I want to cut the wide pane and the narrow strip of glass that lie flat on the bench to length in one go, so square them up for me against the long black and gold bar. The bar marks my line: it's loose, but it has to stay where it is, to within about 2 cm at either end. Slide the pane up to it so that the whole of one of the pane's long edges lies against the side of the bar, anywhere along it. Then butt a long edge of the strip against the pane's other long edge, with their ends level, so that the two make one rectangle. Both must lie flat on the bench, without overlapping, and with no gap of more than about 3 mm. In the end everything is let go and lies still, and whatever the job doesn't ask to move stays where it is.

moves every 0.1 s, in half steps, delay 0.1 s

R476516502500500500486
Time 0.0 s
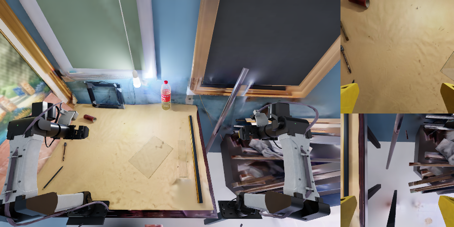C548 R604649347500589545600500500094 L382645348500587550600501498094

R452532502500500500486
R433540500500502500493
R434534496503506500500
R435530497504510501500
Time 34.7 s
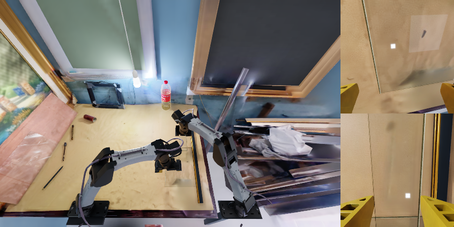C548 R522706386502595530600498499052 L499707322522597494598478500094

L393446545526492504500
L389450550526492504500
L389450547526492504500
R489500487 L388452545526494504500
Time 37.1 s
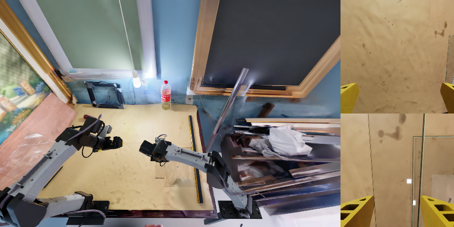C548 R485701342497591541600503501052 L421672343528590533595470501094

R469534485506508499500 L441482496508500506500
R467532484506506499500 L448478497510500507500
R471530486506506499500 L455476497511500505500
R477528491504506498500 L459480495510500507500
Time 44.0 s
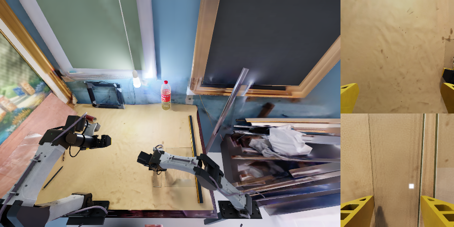C548 R481720336499594534600501500052 L408667344525588540596472499094

R511506495 L501504498
R510504497 L500504500
R508504496 L500504500
R510504497 L501504498
R508504496 L501504498
R508504496 L501504498
R507504498 L500504500
R508504496 L500504500
R507504498
R507504498
R511510495495498496500
R515518493494498495500
R519524491492498494500
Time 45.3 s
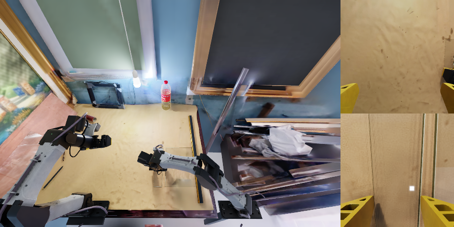C548 R482721336500594533600500500052 L407667344525588539596472500094

R520528490490498493500
R517524490492498494514
R516520492492498494508
R513520492492498494500
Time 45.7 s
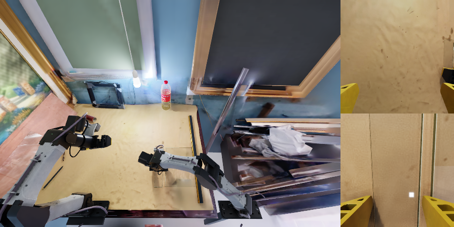C548 R483722335500595532600500500059 L407667344525588539596472500094

R513520492492498494500
R513520492492498494500
R513520492494498495500
R513520492494498495500
R517530487489498482500
R519538484485498469500
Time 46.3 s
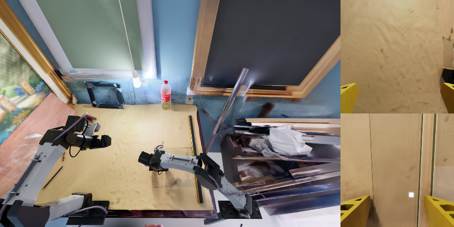C548 R483722335501595532600499501060 L407667344525588539596473500094

R508536489489498467500
R503536490492498470500
R508536493497498478500
R512538497498498486500
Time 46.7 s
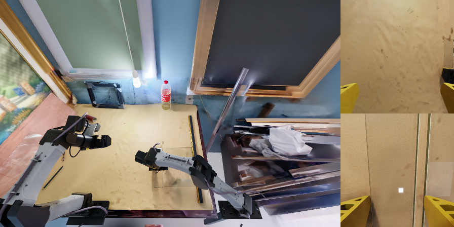C548 R484721335513595528599486501060 L407667344525588539596473500094

R520540497497500488500
R528540496496500485500
R531538495496500485500
R536538494496498485500
R541538495496500485500
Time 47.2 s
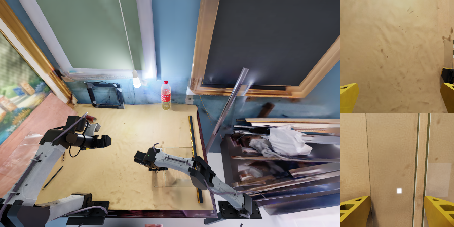C548 R484721335514595529599485502060 L407667344525588539596473500094

R542538496496500482500
R540538497496500482500
R540538497496500482500
R540538497496500482500
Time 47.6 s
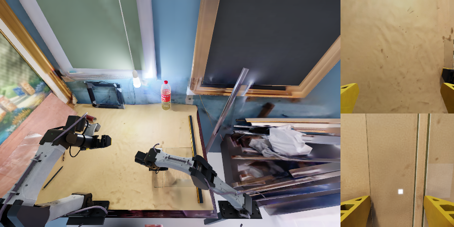C548 R484721335513595529599486502060 L407668344525588539596473500094

R540536497494500481500
R540536497494500481500
R538536496494500481500
R538536496494500481500
R538536496494500481500
R538534496499500482500
R538530496501502481500
R545530496501502481500
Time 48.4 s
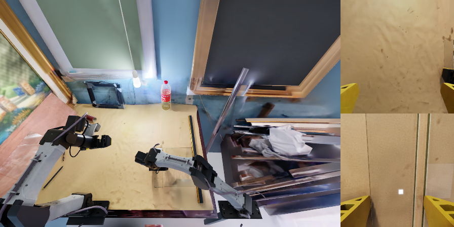C548 R484721335512595530599486502060 L407668344525588539596473500094

R548530495500502480500
R552530496499502482500
R554530495497502483500
R554530495496502482500
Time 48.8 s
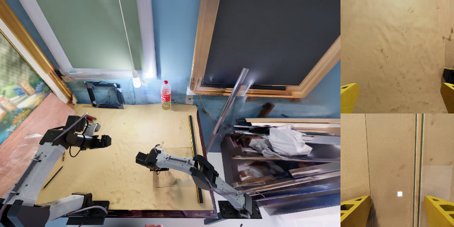C548 R486721335513594532599486502060 L407668344525588539596473500094

R548530495495502484500
R541532495495502484500
R540530497495502484500
R540530497493502482500
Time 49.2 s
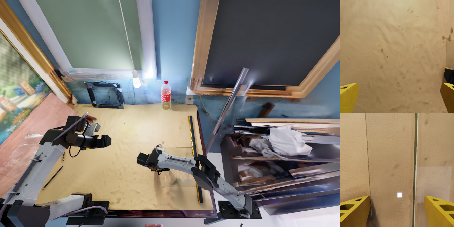C548 R487721335513593533599485501060 L407668344525588539596473500094

R540530497493502482500
R538530496495502484500
R538530496495502484500
R540530497493502482500
R514512501499502492534
R489492505503502500534
R478468503502502504517
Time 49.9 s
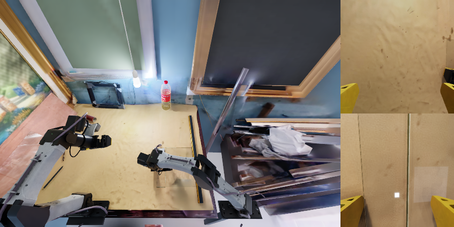C548 R489720335516593533598482501085 L407668344525588539596473500094

R477446498
R489426495501502508500
R494424491505502514500
R520410473508502513500
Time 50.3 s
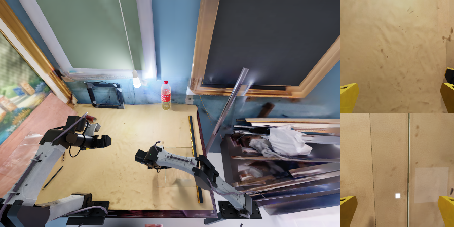C548 R487714336516593534599483501093 L407668344525588539596473500094

R539378457510500517500
R553362445512500521500
R558366441513500522500
R568384441514502518500
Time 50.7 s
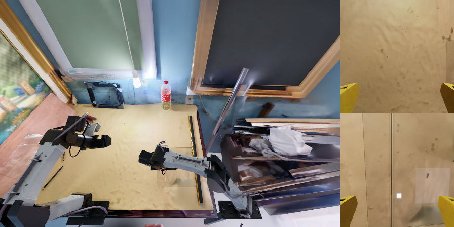C548 R494700329511593536599488502093 L407668344525588539596473500094

R572398439514502515500
R571402440512502514500
R572398441512502514500
R550426462511504513500
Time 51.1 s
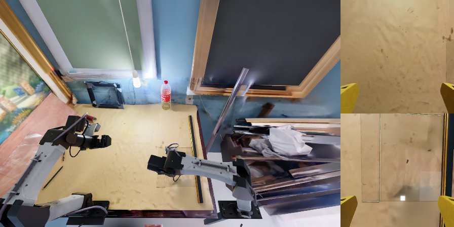C548 R505684319504591541600494503093 L408668344525588539596472500094

R527458483509504509500
R515486496505506504500
R512496497
R510494497
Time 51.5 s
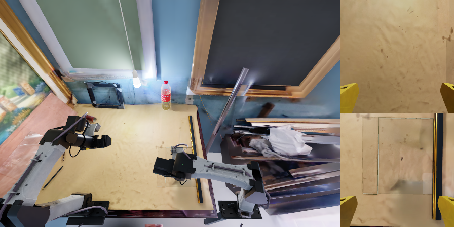C548 R509677316500590544600498502093 L408668344526588539596472500094

R510494497
R510494497
R510494497
R510494497
R508494496
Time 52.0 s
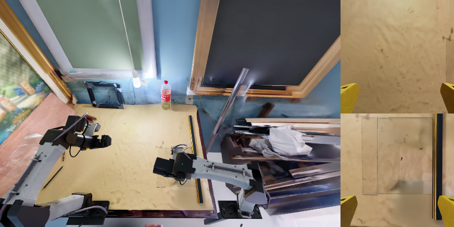C548 R509677316501590544600498501093 L408668344526588539596472500094

R507492498
R504492498
R503492500
R503492500
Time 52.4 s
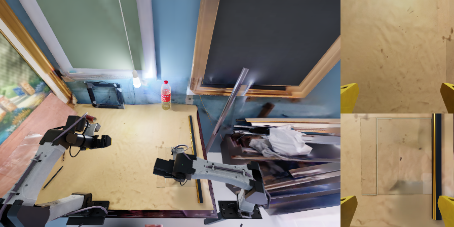C548 R509678316501590544600498501093 L408668344526588539596472500094

R504492498
R504492498
R503492500
R503492500
R503492500
R503492500
R503492500
R503492500
R503492500
R503494500
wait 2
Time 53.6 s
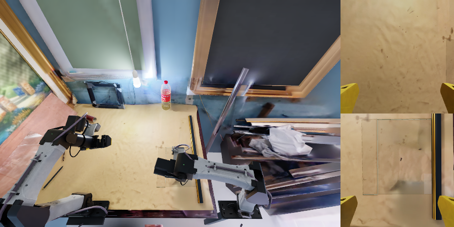C548 R510676316500589545600499501093 L408668344526588539596472500094

hold
hold
hold
hold
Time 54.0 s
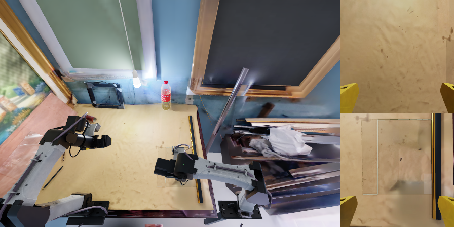C548 R510676316500589545600499501093 L408668344526588539596472500094

hold
hold
hold
hold
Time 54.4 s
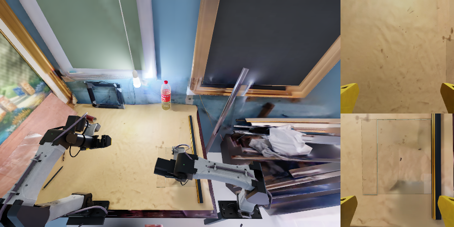C548 R510676316500589545600499501093 L408668344526588539596472500094

hold
hold
hold
hold
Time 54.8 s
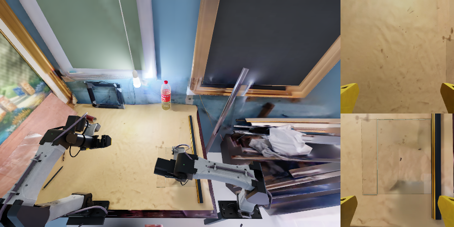C548 R510676316500589545600499501093 L408668344526588539596472500094

done
